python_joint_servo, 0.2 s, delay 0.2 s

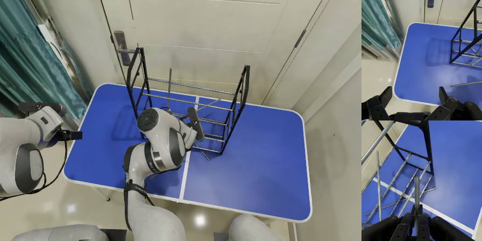R joints -42 -56 77 -137 31 120 86, 404 -80 253, 27 -38 -88, -94 -29 -16, 8. L joints 8 -63 4 -164 -3 127 11, 345 357 376, 46 -1 -89, -1 -100 1, 89. Camera -4 -36 1130, 49 0 -87, 3 -100 2
right.servo_j([-0.739, -0.979, 1.345, -2.392, 0.543, 2.088, 1.504])
right.gripper.move(0.008)
left.servo_j([0.138, -1.100, 0.069, -2.854, -0.046, 2.210, 0.200])
left.gripper.move(0.089)

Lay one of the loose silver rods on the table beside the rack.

right.servo_j([-0.689, -0.902, 1.404, -2.490, 0.763, 2.149, 1.571])
right.gripper.move(0.000)
